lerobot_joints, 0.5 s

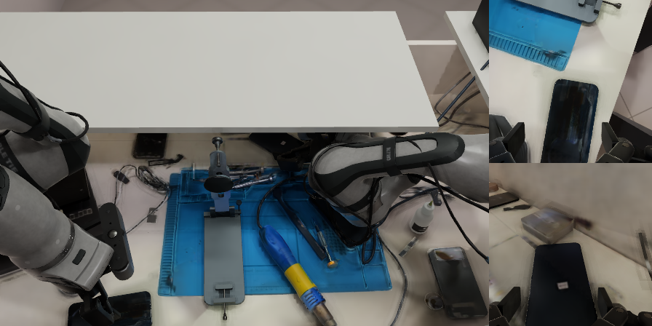R joints -44 77 53 -120 -11 206 -68, 670 -104 14, 61 58 -53, 69 -72 0, 89. L joints 5 4 0 -154 147 202 -75, 269 234 74, 7 -20 -98, -94 -34 0, 87. Camera -62 1 838, 64 0 -77, 0 -100 0
{"right_j1.pos": -43.6, "right_j2.pos": 77.0, "right_j3.pos": 52.8, "right_j4.pos": -120.1, "right_j5.pos": -11.2, "right_j6.pos": 206.0, "right_j7.pos": -68.4, "right_grip.pos": 100, "left_j1.pos": 5.1, "left_j2.pos": 4.4, "left_j3.pos": -0.1, "left_j4.pos": -154.3, "left_j5.pos": 147.2, "left_j6.pos": 201.7, "left_j7.pos": -75.0, "left_grip.pos": 97}

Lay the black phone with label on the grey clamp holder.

{"right_j1.pos": -50.9, "right_j2.pos": 83.9, "right_j3.pos": 55.8, "right_j4.pos": -117.8, "right_j5.pos": -19.9, "right_j6.pos": 195.7, "right_j7.pos": -72.2, "right_grip.pos": 100, "left_j1.pos": 5.1, "left_j2.pos": 4.4, "left_j3.pos": -0.1, "left_j4.pos": -154.3, "left_j5.pos": 147.2, "left_j6.pos": 201.7, "left_j7.pos": -75.0, "left_grip.pos": 97}
